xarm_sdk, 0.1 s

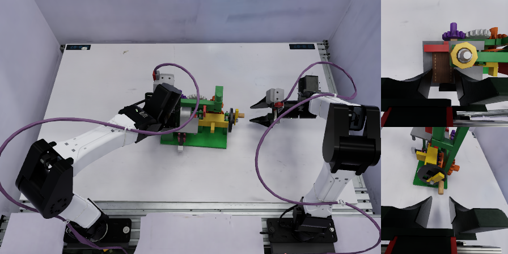R 366 -188 102, 16 95 -26, 96 -9 25, 43. L 338 103 141, 72 -7 -69, -9 -100 0, 55. Camera -155 3 955, 48 2 -88, 0 -100 -2
right.set_servo_cartesian([365.8, -187.8, 102.1, 135.7, -69.1, 126.7])
right.set_gripper_position(435)
left.set_servo_cartesian([337.8, 102.9, 140.6, 179.8, -46.1, -4.9])
left.set_gripper_position(559)

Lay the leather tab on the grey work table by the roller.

right.set_servo_cartesian([365.9, -187.8, 102.2, 135.6, -69.0, 126.9])
right.set_gripper_position(440)
left.set_servo_cartesian([336.8, 96.4, 141.7, 178.9, -45.7, -4.6])
left.set_gripper_position(143)
